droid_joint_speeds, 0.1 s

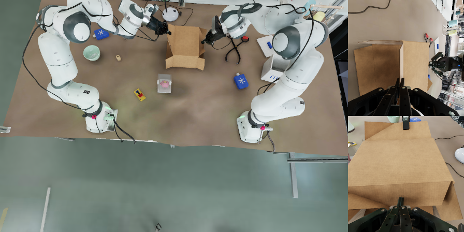R joints 2 24 23 -120 60 143 -117, 531 -172 120, -1 69 -72, 100 0 -2, 0. L joints -7 28 -26 -111 -67 144 27, 547 71 171, 0 -79 -61, 0 -61 79, 4. Camera -317 -10 1201, 26 1 -97, 6 -100 1

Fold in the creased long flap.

[0.01, 0.01, 0.00, 0.01, -0.04, -0.02, -0.01, 1.00, 0.00, 0.00, 0.00, 0.00, 0.00, 0.00, 0.00, 1.00]
